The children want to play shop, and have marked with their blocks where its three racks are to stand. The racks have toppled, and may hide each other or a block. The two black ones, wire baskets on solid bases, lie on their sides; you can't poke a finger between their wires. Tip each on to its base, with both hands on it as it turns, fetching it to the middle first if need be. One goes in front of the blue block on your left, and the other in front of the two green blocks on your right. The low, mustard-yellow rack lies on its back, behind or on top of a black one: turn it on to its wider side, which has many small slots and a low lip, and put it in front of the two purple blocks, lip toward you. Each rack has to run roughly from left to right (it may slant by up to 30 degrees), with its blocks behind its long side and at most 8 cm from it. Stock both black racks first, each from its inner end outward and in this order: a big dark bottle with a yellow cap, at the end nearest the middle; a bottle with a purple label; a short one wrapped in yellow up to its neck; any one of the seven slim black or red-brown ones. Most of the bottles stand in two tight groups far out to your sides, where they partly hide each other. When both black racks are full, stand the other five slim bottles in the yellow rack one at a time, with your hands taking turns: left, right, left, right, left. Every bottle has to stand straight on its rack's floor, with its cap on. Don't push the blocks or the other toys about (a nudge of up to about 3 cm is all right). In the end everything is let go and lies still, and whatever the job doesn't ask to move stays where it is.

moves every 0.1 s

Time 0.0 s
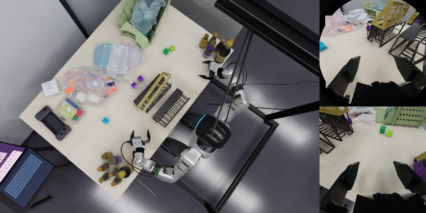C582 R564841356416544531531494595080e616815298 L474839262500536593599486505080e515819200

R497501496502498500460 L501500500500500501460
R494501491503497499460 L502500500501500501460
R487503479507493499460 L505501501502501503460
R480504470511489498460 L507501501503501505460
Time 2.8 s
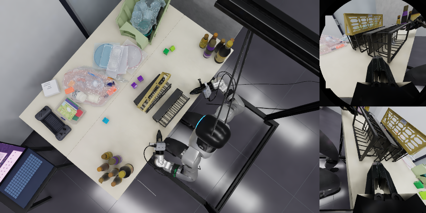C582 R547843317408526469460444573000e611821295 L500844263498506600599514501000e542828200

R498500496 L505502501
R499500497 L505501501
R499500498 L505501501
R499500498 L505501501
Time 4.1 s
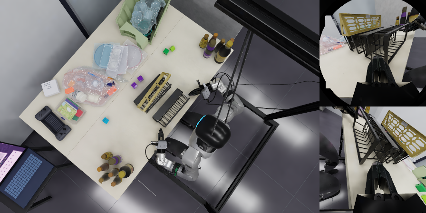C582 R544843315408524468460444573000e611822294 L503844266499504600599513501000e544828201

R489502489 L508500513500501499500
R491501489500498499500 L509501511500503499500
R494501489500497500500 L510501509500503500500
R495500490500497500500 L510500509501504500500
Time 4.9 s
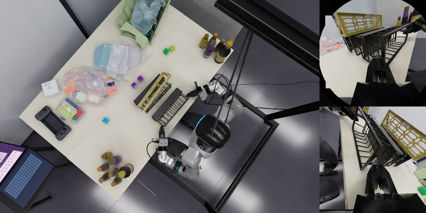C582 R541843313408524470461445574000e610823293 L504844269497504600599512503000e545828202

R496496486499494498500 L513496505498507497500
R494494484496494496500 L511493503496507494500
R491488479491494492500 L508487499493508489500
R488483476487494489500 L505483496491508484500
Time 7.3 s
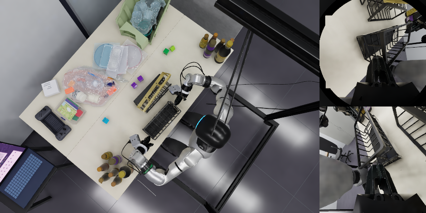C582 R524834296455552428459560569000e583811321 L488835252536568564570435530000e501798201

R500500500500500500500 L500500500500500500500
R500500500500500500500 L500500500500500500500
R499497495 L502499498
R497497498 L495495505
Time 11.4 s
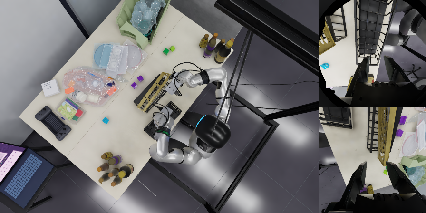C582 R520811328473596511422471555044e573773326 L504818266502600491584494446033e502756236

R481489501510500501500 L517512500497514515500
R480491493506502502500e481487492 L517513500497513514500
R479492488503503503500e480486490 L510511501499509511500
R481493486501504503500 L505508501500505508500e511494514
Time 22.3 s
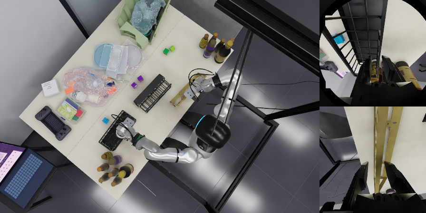C582 R554844325492600505428491568037e594777325 L446830253480597490583511445023e493774234

R498476499500500501500 L510478504511500507477
R494475500499499502500 L516485509512502504477
R481478504497499506462 L523494514516502498489
R471481507495500510462 L528498520518502495500
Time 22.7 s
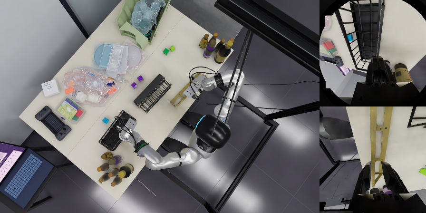C582 R551836326488599503427489568014e596774324 L451824255476597505582523448000e495767224

R475487507496501509476 L522500518513502495500
R473488507495500510500 L520499518513502496500
R467488509495500511500 L520498518514502496500
R464487511495500512500 L521497517514502495500
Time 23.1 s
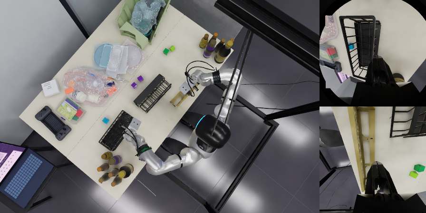C582 R541833328477597497428485568000e593775325 L458825259481596521584527452000e496767218

R464488512495501514500 L523498520516503495500
R463489513495501517500 L525498523519502495500
R470495511496500520500 L523503524522502496500
R478499510498501521500 L519508523522502498500
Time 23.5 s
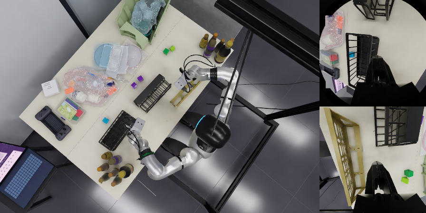C582 R531832332460591493432476570000e591777326 L464826264485590540585532459000e497769213

R485502507499500522500 L514511522523502500500
R486502506500500522500 L511511523524502501500
R488503506500500523500 L509510523524502502500
R488503506500501523500 L509509523525501502500
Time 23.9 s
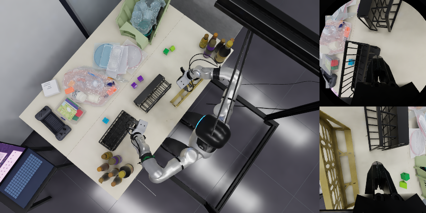C582 R527836334440579492440461570000e595780325 L467832270484577562585543469000e497774209

R490504506500501522500 L508509522525501502500
R490504506501501522500 L508509521524500502500
R491504507501501522500 L506509521524500502500
R491505507501501522500 L506508520524500503500e494527505
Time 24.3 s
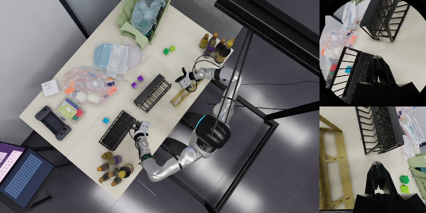C582 R525840336422562493453449572000e596785325 L469839276481558579585550483000e496780210

R492504509501501521500e500525500 L506508518524500503500e495531506
R493503509501501519500e499526499 L504503518523500504500
R494497510502501515500 L502496517519501504500
R492492509502501513500 L502497512515500503500
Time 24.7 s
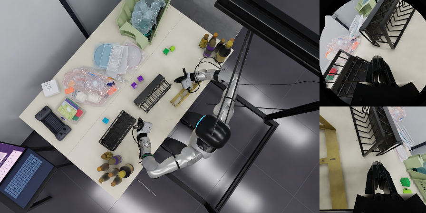C582 R523843337412547493463441572000e596793325 L471843281479539590583555496000e494790213

R495495505501501510500 L502498509512500501500
R496497504500501509500 L504500508510500501500
R496497504501502508500 L503500507509500501500
R496497504501502506500 L503500506507500500500
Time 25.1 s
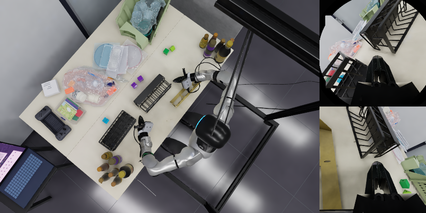C582 R522844337408539493468438571000e595797324 L472844284479529593582557501000e494795215

R497497503500501505500 L503500506506500500500
R496497502500501504500 L504499506506500500500
R497497502500502504500 L505500505505500500500
R498496503500502503500 L503498502504500500500
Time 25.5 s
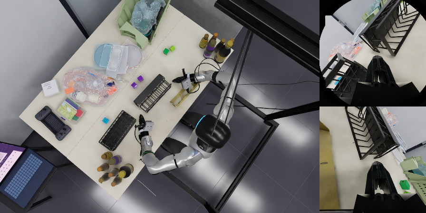C582 R521844337407536493471436571000e594798324 L472844286478524595582557504000e494797216

R499496503 L503498501
R499496503 L503498500
R499496503 L502499500
R499496503 L503499500
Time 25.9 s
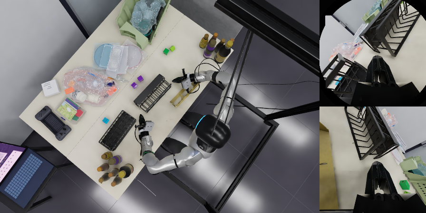C582 R520844337407535494471436571000e594798324 L472844286478523595582557505000e494797216

R499497502 L502499500
R500498502 L502499501
R500498502
hold
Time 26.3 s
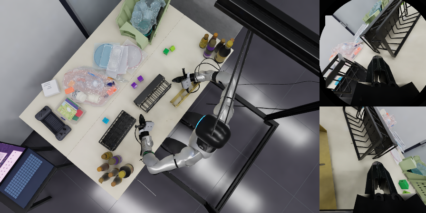C582 R520843338406534495473436572000e594798324 L473844286478522595582557506000e494798216

hold
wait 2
R497500498 L503500503
R493501496 L505500507
R489501493500499500500 L508501512500500499500
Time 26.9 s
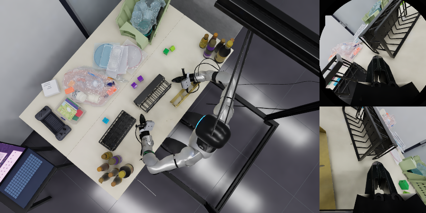C582 R519843337406534495473436572000e594798324 L474844287478523595582557505000e494798217

R486502490 L509499516
R488501489500497500500 L509498514501501499500
R491500488500497500500 L509497511501502499500
R493500488499496501500 L509497509501503499500
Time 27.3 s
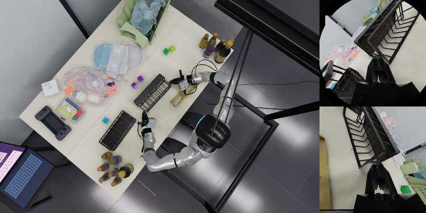C582 R516843335406533493472436572000e592799324 L477845291480523595583556504000e494799219

R493500486499496501500 L511496509502504499500
R493498484499495502500 L514496511502505498500
R491497480498494502500 L518495513503506497500
R490496477497492503500 L520494514503507496500
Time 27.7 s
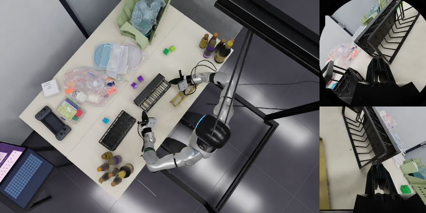C582 R515843335406533495473436572000e592799324 L476845291479523595582557505000e494799219

R489495474496491504500 L525493516504509496500
R488494472496490504500 L527493517504510496500
R489493471496490504500 L529493518504511495500
R489493472496490504500 L529493517504511495500
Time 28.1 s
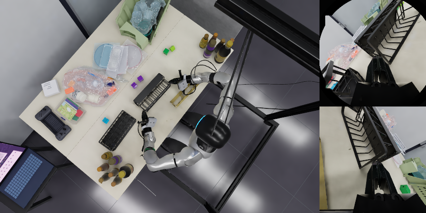C582 R515843335406534496474436572000e592799325 L476845292478522595582557505000e494798219

R490493471496490505500 L529493516504511495500
R491490473494490502500 L530489518501511493500
R492487475492491499500 L531486520498511490500
R495481477487493494500 L535479523494511484500
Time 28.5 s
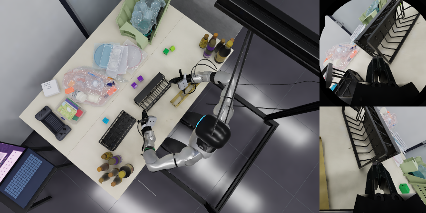C582 R516842336408538496471438573000e593796325 L477843293480528594584554502000e493796220

R496477480484495490500 L536474524491510481500
R496476479481495488500 L538473524490510478500
R496476482481496488500 L538475523489510478500e498478508
R496480481480496489500 L536478522488509478500
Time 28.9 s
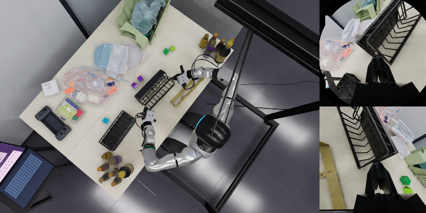C582 R519836339417555494466457584000e594788326 L480838296486547587593536495000e492786221

R495481482480497489500 L535479522488509478500
R494481483481497490500 L534479522489509478500
R495482484481496489500 L534479522490509478500
R494483485481496490500 L533480523490509479500
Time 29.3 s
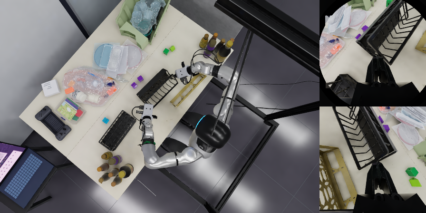C582 R523833341428568489467480592000e593783326 L483834299497565576599515491000e492780225

R494484488481496490500 L534480523490509478500
R494486489481497491500 L534482524490508478500
R494488490480497491500 L534484524490508478500
R491491490482496493500e475507504 L532486524491508479500
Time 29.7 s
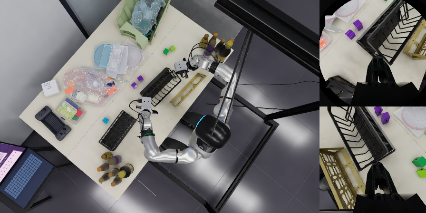C582 R526832345439577481473503596000e588782327 L486833302511577563599494491000e493777235

R487493490483495495500 L530487524493507479500e508503536
R480496491488493498500 L524490526496508482500e509508535
R476498492490493500500 L521493527500509485500
R477499487493492502500 L521492524503509489500
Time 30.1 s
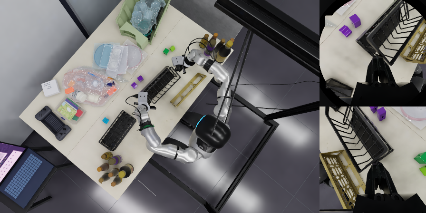C582 R524832349443578476478514597000e580785328 L485833306520581556598480494000e495779245

R479500484494490503500 L522493522505509491500
R479501482495489503500 L523495521504510492500
R479501482495489503500 L523496521505510493500
R479501481495490503500 L523496520505510494500
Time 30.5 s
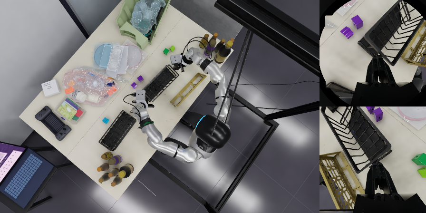C582 R522833352442578476479514597000e575787328 L483834308521580556597478495000e497782250

R481500479495489503500 L525495519505510494500
R480500479495489502500 L525496519504510494500
R480500479495489502500 L525497519504510493500
R480499479495489503500 L525497518504510494500
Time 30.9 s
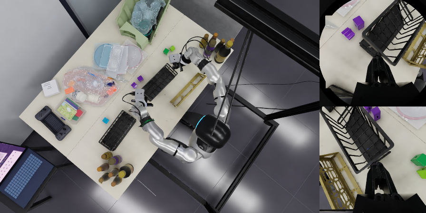C582 R521835353443579476480515597000e571788327 L482836310522580556597477495000e498784253

R482498477495489503500 L527495516505510494500
R482496476496488504500 L528493515505511494500
R482495475496488504500 L529492515505511494500
R481494475496489504500 L528491515505510494500
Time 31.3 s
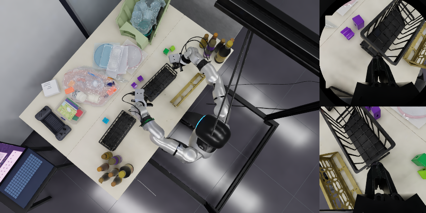C582 R521836353443579476479515597000e570789327 L482837310522580556597477495000e499785254

R481494475495489504500 L528491515505510495500
R482494475495489504500 L528491515505510495500
R482494476495489504500 L528491515505510494500
R481493475495488504500 L528490515505510494500
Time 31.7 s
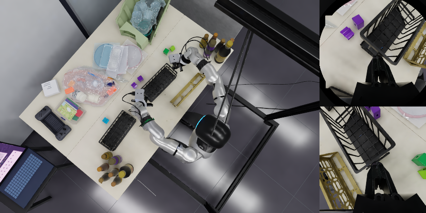C582 R521836353443579476479515597000e570789327 L482837310523580555597477494000e499785254

R482493475496489504500 L527490515505510494500
R482493476496489504500 L527490516505510495500
R480493475496488504500 L527490516505509495500
R480493476495489505500 L526489516505509495500
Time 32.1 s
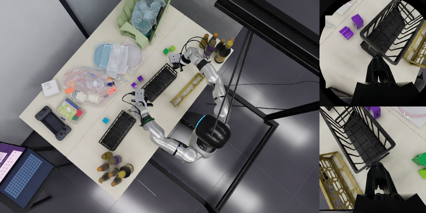C582 R521836353444579476479515597000e570789327 L483837310523580555597476494000e499785254

R481492476496489505500 L527490516505509495500
R481492475496489504500 L527490515505509495500
R481493475496489504500 L527490515505510495500
R481493475495489505500 L527489516505510495500
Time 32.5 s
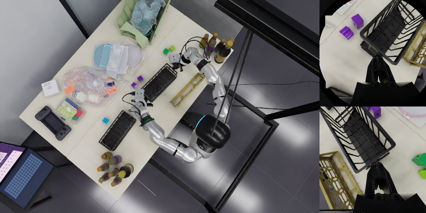C582 R521836353444579476479515597000e570789327 L482837310523580555597476494000e499785254

R481492476495489505500 L527489516505509495500
R481492476495489505500 L527489516505509495500
R481492476495489505500 L527489516505510495500
R481493476495489505500 L527489515505509495500
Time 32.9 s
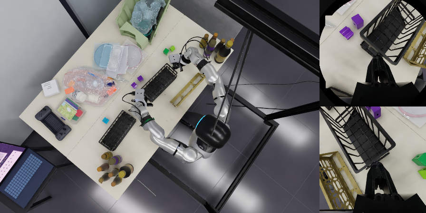C582 R521836353444579475479515597000e570789327 L482837310523580555597476494000e499785254

R480492475495489505500 L526489515505509495500
R480492475496489504500 L527489516505510495500
R481493476496489504500 L527489516506509495500
R481493476495489504500 L527489516506509495500
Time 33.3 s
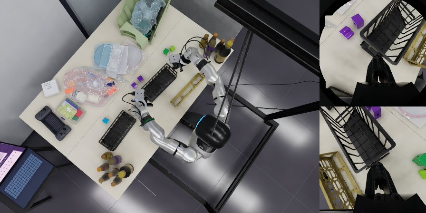C582 R521836353444579475479515597000e570789327 L482837310523580555597476494000e499785254

R481492476495489505500 L528489516506510495500
R481492477496490504500 L527489517505509494500
R481493476496489504500 L527489517505509494500
R481493476496489504500 L527489516505509494500
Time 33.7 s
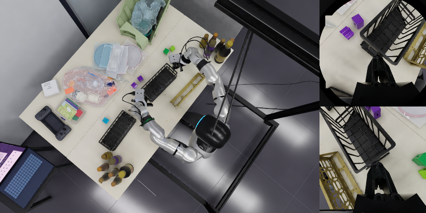C582 R521836353444579475479515597000e569789326 L482837310523580555597476495000e499785254

R481492475496489505500 L527489515505510495500
R481492475496489505500 L527489515505510495500
R480493475495489505500 L527489515505510495500
R480493475495489505500 L527489515505510495500
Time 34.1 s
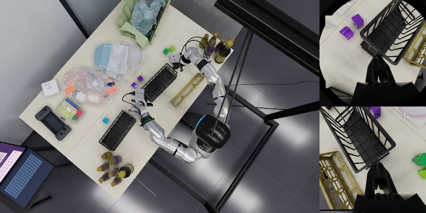C582 R521836353444579476479515597000e570789327 L482837310523580555597476494000e499785254

R480493476495489505500 L527489515505510495500
R480492475495489505500 L527489515505510495500
R480492476495489504500 L527489515505510495500
R480493475496489504500 L527489515505510495500
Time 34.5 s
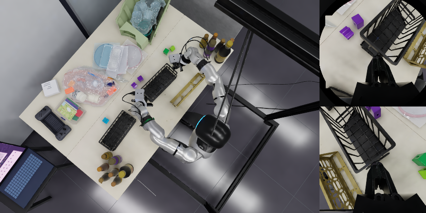C582 R521836353444579475479515597000e570789326 L482837310523580555597476494000e499785254

R481492476496489504500 L527489515505510495500
R481492475496489505500 L527489515505510495500
R481493475495489505500 L527489515505510495500
R481493475495489505500 L527489515506510495500
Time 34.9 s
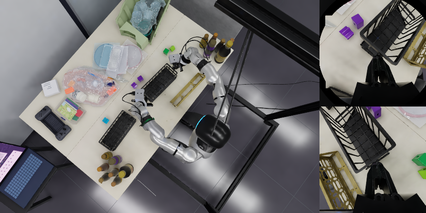C582 R521836353444579475479515597000e570789327 L482837310523580555597476494000e499785254

R480492476495490505500 L527489515505509495500
R480492476495489505500 L527489516505509495500
R480492476495490505500 L527489516505509495500
R481492476496490505500 L526489516505509495500
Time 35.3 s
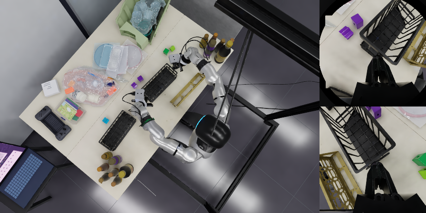C582 R521836353444579475479515597000e570789326 L483837310523580555597476494000e499785254

R480493476496489505500 L527489516505509495500
R480493475495489505500 L526489516505509495500
R480492476495490505500 L526489516505509495500
R480492475495489504500 L526489516506509495500
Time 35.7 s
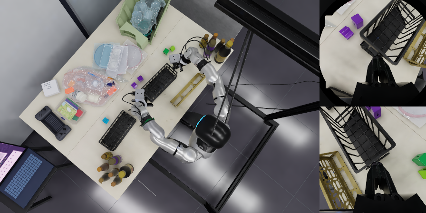C582 R521836353444579475479515597000e570789327 L483837310523580555597476494000e499785254

R480492475495489504500 L527489516506509495500
R481492476495489505500 L527489516506509495500
R481492476496489505500 L527489516505509494500
R481492476496489505500 L527489516505509494500
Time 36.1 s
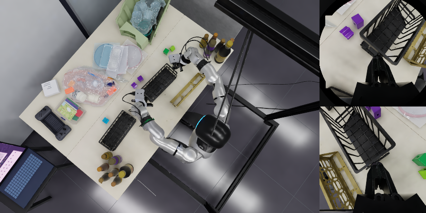C582 R521836353444579475479515597000e570789326 L482837310523580555597477494000e499785254

R481493476496489504500 L527489516505509494500
R481493475495489505500 L527489516505510495500
R481493476495489504500 L527489516505510495500
R483493478496490504500 L524490514505509495500
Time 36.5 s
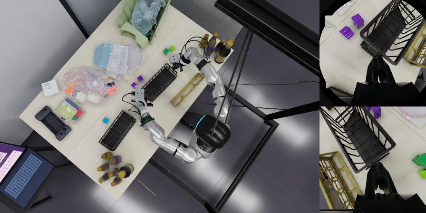C582 R521836353444579475479515597000e570789327 L482837310523580555597476494000e499785254

R485494481496491504500 L521491512505508496500
R488495484497493503500 L517492510504506497500
R491496489498495502500 L513494507503505498500
R493497492499496502500 L509495505502503498500
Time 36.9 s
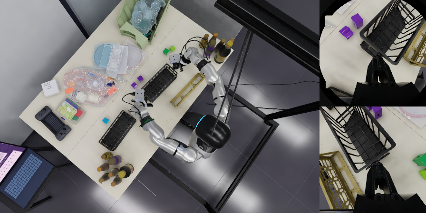C582 R521836353444579475478516596000e570789327 L483837309523580555597476493000e499785254

R496498497500498501500 L505497503501502499500
R496499497500498501500 L502497502501501499500
R498499499500499500500 L500498501500500500500
R500498501 L500497499
